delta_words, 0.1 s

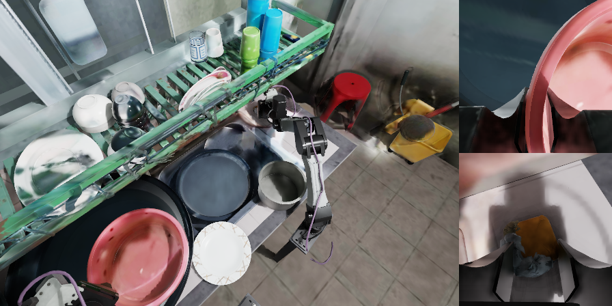R 174 938 881, -36 34 87, 93 4 37, 48. L -321 681 22, -48 66 57, 59 -24 77, 19. Camera 966, 0 84 54, 100 0 0

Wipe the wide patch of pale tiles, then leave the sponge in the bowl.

R left 12 down 45 away 12 tipnear 7 cw 3 tipright 3 close 43 L right 0 tipaway 0 close 19
